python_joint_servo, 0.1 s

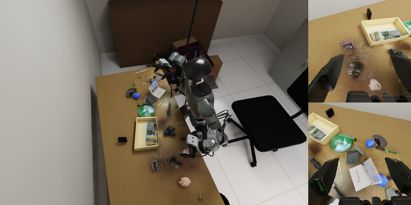R joints 9 -37 -68 -50 15 74 85, 176 -271 195, 74 35 -57, 41 -91 -3, 82. L joints 14 40 76 -50 -15 77 -86, 157 277 181, 75 -33 -57, -38 -93 4, 82. Camera 378 626 1079, -11 -59 -80, -98 17 1
right.servo_j([0.160, -0.644, -1.183, -0.866, 0.261, 1.292, 1.478])
right.gripper.move(0.082)
left.servo_j([0.250, 0.691, 1.319, -0.871, -0.267, 1.347, -1.493])
left.gripper.move(0.082)

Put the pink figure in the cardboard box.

left.servo_j([0.254, 0.688, 1.289, -0.829, -0.244, 1.317, -1.461])
